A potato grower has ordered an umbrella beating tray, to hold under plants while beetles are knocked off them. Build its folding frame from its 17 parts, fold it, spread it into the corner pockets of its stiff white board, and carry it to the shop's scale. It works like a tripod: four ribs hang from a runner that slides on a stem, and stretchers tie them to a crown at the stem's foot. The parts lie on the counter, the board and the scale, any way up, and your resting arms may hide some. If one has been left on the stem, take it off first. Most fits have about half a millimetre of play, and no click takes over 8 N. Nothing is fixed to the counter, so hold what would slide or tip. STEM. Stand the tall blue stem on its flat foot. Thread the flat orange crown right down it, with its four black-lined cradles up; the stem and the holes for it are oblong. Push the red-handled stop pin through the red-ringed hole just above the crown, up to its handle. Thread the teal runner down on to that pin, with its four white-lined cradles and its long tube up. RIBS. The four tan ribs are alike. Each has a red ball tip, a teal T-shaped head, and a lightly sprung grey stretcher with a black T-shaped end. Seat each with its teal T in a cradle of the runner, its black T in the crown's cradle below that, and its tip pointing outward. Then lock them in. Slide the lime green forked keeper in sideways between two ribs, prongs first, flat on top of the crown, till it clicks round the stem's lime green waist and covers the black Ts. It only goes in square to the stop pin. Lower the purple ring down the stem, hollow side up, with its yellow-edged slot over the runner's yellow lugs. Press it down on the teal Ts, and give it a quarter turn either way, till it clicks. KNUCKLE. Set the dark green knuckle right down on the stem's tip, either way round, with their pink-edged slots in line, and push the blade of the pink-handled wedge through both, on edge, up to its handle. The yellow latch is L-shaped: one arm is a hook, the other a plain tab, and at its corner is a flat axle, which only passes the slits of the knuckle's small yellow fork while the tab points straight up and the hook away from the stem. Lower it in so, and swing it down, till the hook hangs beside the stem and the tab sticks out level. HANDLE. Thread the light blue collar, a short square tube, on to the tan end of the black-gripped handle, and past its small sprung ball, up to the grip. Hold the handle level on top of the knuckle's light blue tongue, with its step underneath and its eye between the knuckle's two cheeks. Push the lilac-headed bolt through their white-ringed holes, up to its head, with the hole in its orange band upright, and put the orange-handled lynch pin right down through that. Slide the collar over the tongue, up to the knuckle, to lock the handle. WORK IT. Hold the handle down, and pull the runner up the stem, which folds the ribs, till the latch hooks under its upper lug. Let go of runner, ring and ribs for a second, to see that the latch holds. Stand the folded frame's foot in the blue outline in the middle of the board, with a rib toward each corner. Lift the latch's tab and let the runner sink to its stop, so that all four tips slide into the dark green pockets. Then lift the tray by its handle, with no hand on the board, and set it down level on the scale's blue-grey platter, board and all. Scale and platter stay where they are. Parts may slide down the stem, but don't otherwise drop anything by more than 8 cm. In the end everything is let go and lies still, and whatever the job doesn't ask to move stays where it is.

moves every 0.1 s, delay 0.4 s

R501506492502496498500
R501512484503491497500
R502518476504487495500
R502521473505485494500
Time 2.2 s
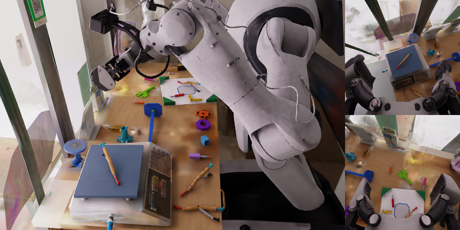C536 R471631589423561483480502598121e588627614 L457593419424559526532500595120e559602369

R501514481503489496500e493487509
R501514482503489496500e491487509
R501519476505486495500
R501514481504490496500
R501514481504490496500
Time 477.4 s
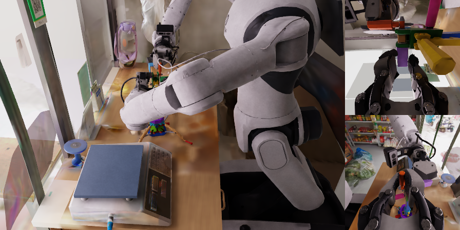C536 R488629508496500400400499504011e528564598 L473640509505500600498600500019e514591399

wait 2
R500500508
R500500515
R499500512
R499499510
R501499511
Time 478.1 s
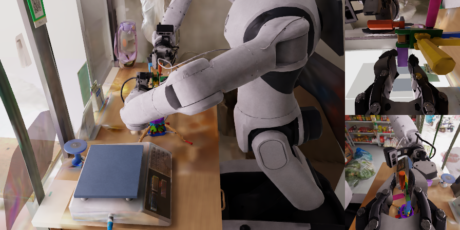C536 R488629509497501400400499503023e529564599 L473640509505500600498600500019e514591399

R500499512
R500499510
R499499508
R499499507
R500498507e507503509
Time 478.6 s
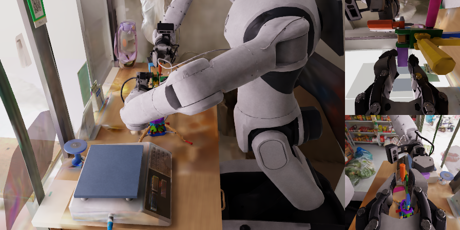C536 R489629515497501400400499503023e531564601 L473640509505500600498600500019e514591399

R500498507e508503510
R499498506
R500500503
hold
hold
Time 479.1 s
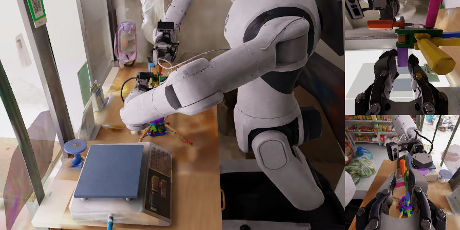C536 R489629519497501400400499503023e533564604 L473640509505500600498600500019e514591399

hold
R500497505505500500500
R500494510509499501500
R498488515514498502500
R498488517517498502500
R495488517518498503507
R494489516518498503507
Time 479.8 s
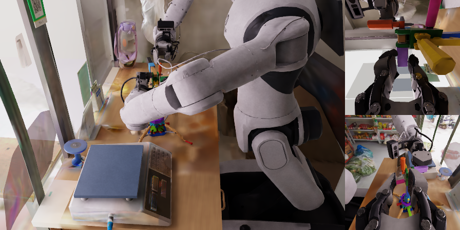C536 R489629521497505400400499503023e535562605 L473640509505500600498600500019e514591399

R493491515518498503508
R493493514519497503505
R491495512519497503506e502469470
R490496511518498503500e500470465
R491500510519498502506
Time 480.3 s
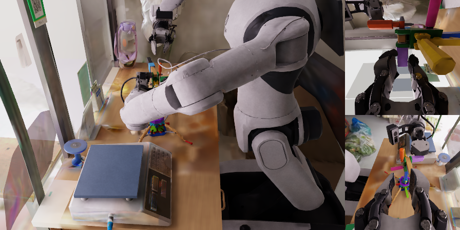C536 R487625529500535406400496498030e542547602 L473640509505500600498600500019e514591399

R491502508519498502500
R491502505518497503500
R491504503518497503500
R492506500519498502500e496484450
R493507499519498502500e496487445
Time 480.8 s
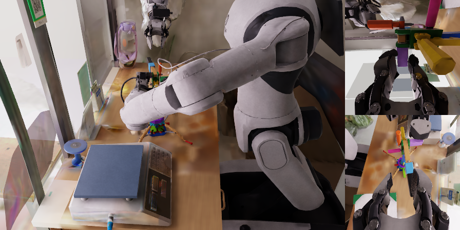C536 R484625535503564424400495492039e543533587 L473640509505500600498600500019e514591399

R494510498519497502500
R495510496517497502500
R498507495511498501500
R499505495508499501500
R499504496507499501500e501500475
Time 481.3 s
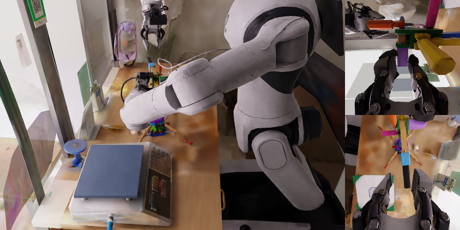C536 R480628536503586449401495486040e542526567 L473640509505500600498600500019e514591399

R500504496506499501500e502500478
R499504497506500501500
R500504497506499501500
R500504496506499501500
R500503497504500500500
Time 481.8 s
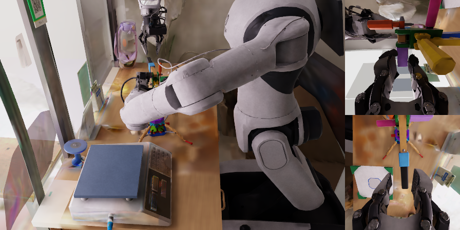C536 R479632534503594465402496482040e541526553 L473640509505500600498600500019e514591399

R501502498e500499505
Re500499509
R500499498
hold
hold
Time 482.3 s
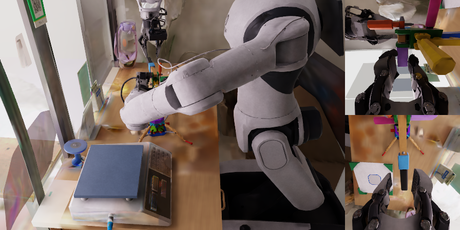C536 R479634533502596474402497481040e542526546 L473640509505500600498600500019e514591399

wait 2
R499509498498499501500
R499516497496498501500
R502517497496498499500
R501514497497499499500
R500511496e493505508
R500509497e495504508
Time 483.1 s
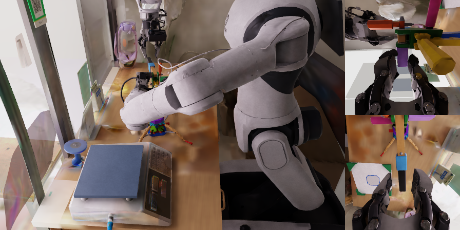C536 R478636532501596472402495480040e541527549 L473640509505500600498600500019e514591399

R500505497
R500505498
R500505498
R500506497
R500506497
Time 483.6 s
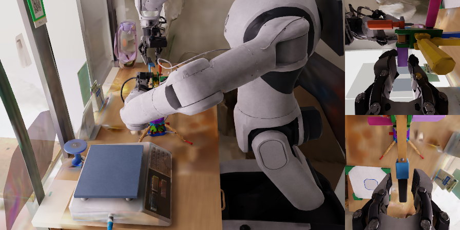C536 R478642531503595469402496479040e537529552 L473640509505500600498600500019e514591399

R501506498
R500503499500499500468
R500501499500499500468e499500506
R500500499500500500480e500500505
R500500500500500500485
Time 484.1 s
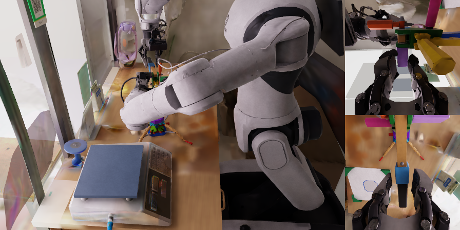C536 R478644530502595469402496479040e536531552 L473640509505500600498600500019e514591399

R500500500500500500485
R501500500500500500485
hold
hold
hold
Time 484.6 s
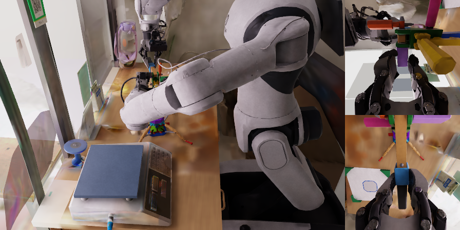C536 R478645530503595469402496479024e535531553 L473640509505500600498600500019e514591399

hold
R501500496
R501499492499500499490
R502499491
R501500492
R501500493
R502500493
R502499494500500499490e499500505
R502499494e498501507
R501499495
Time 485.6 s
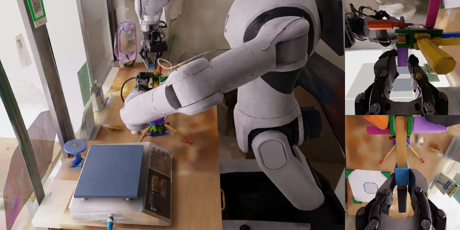C536 R479645526503595468402496479024e535531552 L473640509505500600498600500019e514591399

R500500496
hold
hold
hold
hold
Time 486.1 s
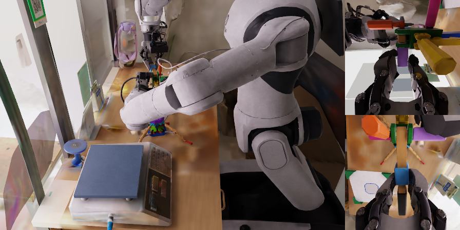C536 R480645524504595468402497479024e535531553 L473640509505500600498600500019e514591399

R501500495
R502499491
R502499489
R502499490
R502499491e500500503
R502499492e500500505
R502499493
R502499493
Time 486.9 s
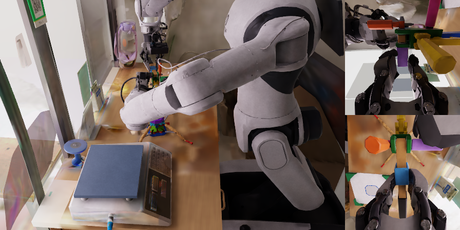C536 R480645521504595468402497479024e535531551 L473640509505500600498600500019e514591399

R501500493
R502499493
R501499494e499500506
R501500496e498501507
R501500496
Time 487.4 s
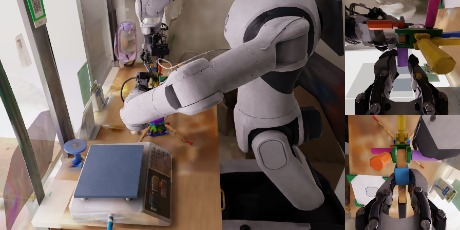C536 R481644518504595468402497479024e535531551 L473640509504500600498600500019e514591399

R501499496
R501499496
R501500496
R501500496
R501499496
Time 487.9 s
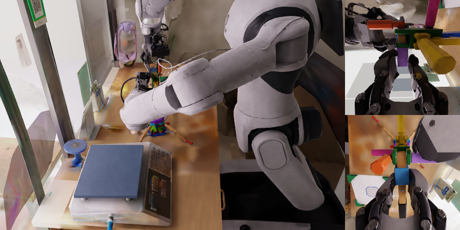C536 R481644517504595469402497479024e535531552 L473640508504501600498600500019e514591399

R501499496
R501500496
R501500496
R501499496
R501499496
R501500496
R501500499 L500500500500500500520
R500500501500500500490 L500500500500500500520
R500501502 L500499492500500500515
R499501503 L500499483
R499501503 L498500486
R499501503e499501506 L498501488
R499501503e499501507 L499500487e507505491
R499500503 L498501485e508505490
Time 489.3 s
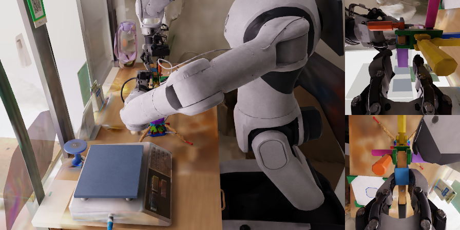C536 R481644516504595468402497479024e535531553 L474640507505500600498600500037e515591398

R499500503 L498500488
R499500502 L498500490
L498500492
L498500492
L499501492
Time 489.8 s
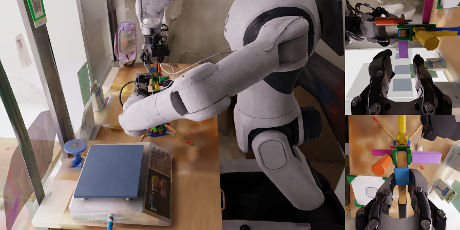C536 R481644516504595468402497479024e535531554 L474640501505500600498600500038e518591394

L498501492
L498501494
L498500496e504505496
L499500497e504505497
L499500498
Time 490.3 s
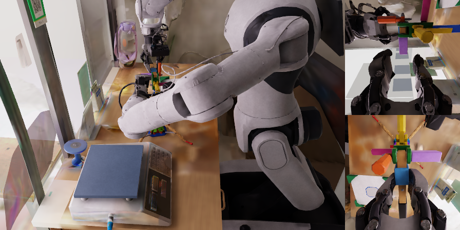C536 R481644517504595468402497479024e535531554 L473640498505500600498600500038e519591393

hold
hold
hold
hold
hold
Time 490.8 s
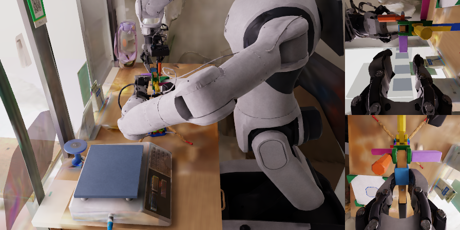C536 R481644517504595469402497479024e535531554 L473640496505500600498600500038e520592392

hold
R500498500
R500496500
R500493500
R500491500
R499487499
R499485499
R498482498
R498480498
R503486501499499501490
R508493504 Le503505498
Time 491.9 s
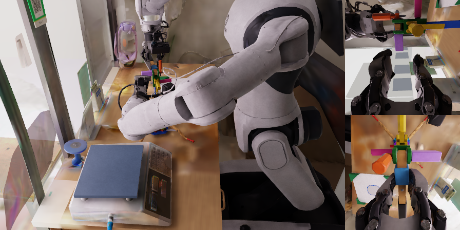C536 R482641517505595469402498479024e537529554 L473640496504500600498600500038e520592392

R513498506499495500490 Le503505498
R514498507499491500490
R512498505499486500490
R509498502499483500490
R506498499498482500490
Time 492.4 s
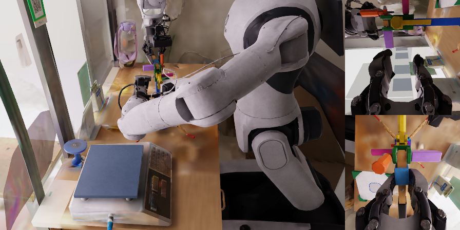C536 R484636519505595470403498476024e540527557 L473640496505501600498600499038e520593391

R505498498498481500490
R503499497498481500490e494505500
R502499496498482500490e495503490
R500500498499482500490
R499500496499482500490
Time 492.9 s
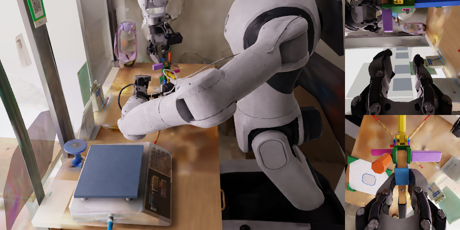C536 R490636523514595473414498449024e539528566 L473640496504500600498600500038e521593391

R498499493499481500490e493504482
R497499491499481499490e495502474
R496499494500481500490
R495500494499482500490
R497500492499482500490
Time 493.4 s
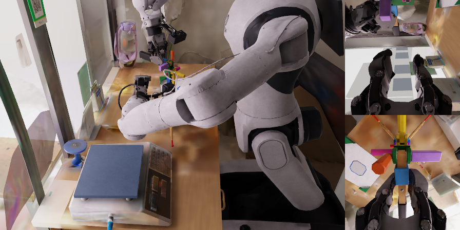C536 R490636522523595478437497422024e535532566 L473640496504500600498600500038e521593391

R498500491500481500490e495506481
R499500490500481499490e495506481
R498500492500481500490
R499500492499481500490 Le503505499
R500499491499481499490 Le503505498
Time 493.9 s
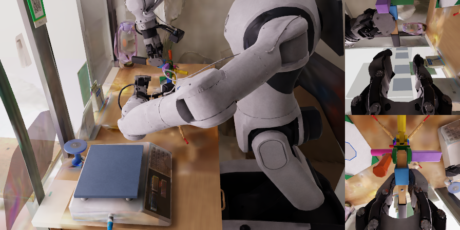C536 R489636519529595487468497405024e531534557 L473640496504500600498600500038e521594391

R500500491500481499490
R501500491500481500490
R502504493500485500490 L506511501499498500500
R502507495500490499490 L512522503498497499500
R502509497500495499490e493508504 L518531504497496498500
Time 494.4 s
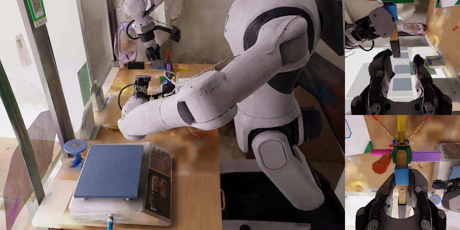C536 R488636516532595498503497400024e529538550 L473640496504500600498600500038e521595391

R501509498e493507507 L519533504497495499500
R501508498 L519531504498496498500
R502507499 L519531504497496498500
R501505500 L519531505497495499500
R501505500 L519529506498496498500
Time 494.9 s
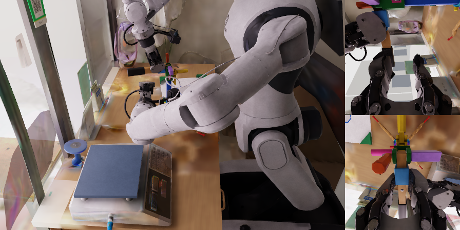C536 R488640514531595505522497403024e527541547 L477649497499504600498600496038e523597390

R501504500 L519531506498496498500
R501502500 L519532506497495499500
R501501500e497503506 L520531506497496498500
R501502500e497503507 L520530506498496498500e510520502
R502502499 L519530505497496499500e511522503
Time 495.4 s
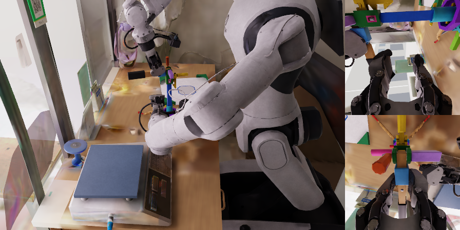C536 R488643514532595504522497403024e525543548 L485665499490508599500600492038e525602390

R502501499 L516529504497495499500
R501501500 L509517504499497499500
L508514504499498499500
R501501500 L507515503
L510515503499498499500
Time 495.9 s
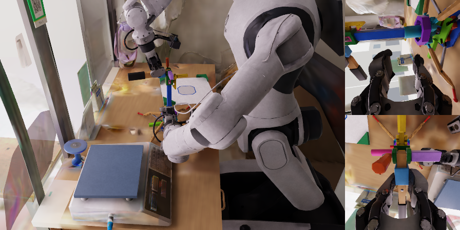C536 R488644514532595504522497403024e524544550 L494680501482514597502599486038e528610392

R501501500 L507513502
L506510502499499500500
R501502500 L504508501499498500500e508508499
L504507501e508508498
L503506501
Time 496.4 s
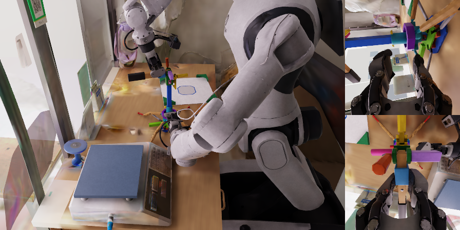C536 R488644514532595504522497403024e524544550 L498687502478516596504599485038e529615394

Re498503505 L502506501499499500500
Re498503505 L502505502
L502504502
L501502501
hold
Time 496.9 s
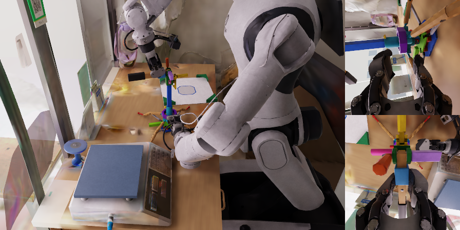C536 R488644514531595504522497403024e524544550 L500691503476517596505599484038e531618394

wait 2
L496502508500501501500
L493503514500502501500
L493502515500503501500
L494502512
L495501510
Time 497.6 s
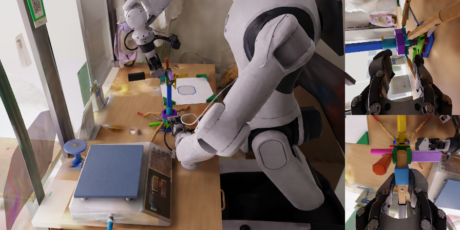C536 R488644514531595504522497403024e524544551 L501693503476517596505598483038e531619395

L498501509
L498501506
L498501505
L498501505e504506502
L498501507e504507503
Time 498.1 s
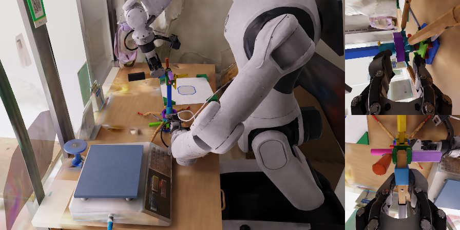C536 R488644514531595504522497403024e524544551 L498694509479517596503598483038e529621400

L498501507
L499500505
L500500502500500500474
L500500501500500500474
L500500501501500500483
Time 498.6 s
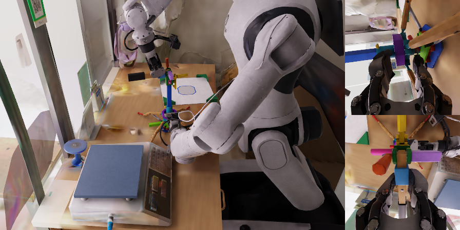C536 R488644514531595504522497403024e524544551 L497694512479517596503598483038e530623401

L500500501501500500485
L500499501500500500486
L500499501500500500486
hold
L500500501
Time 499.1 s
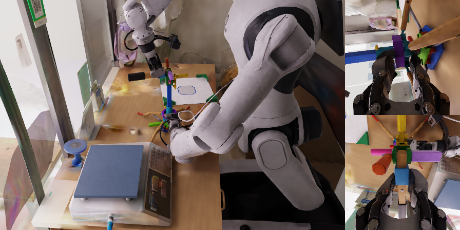C536 R488644514531595504522497403024e524544551 L497694513479517596503599483027e530623402

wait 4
L500495501
L500491501
L500483501
L500476501
L500473501
L499473501
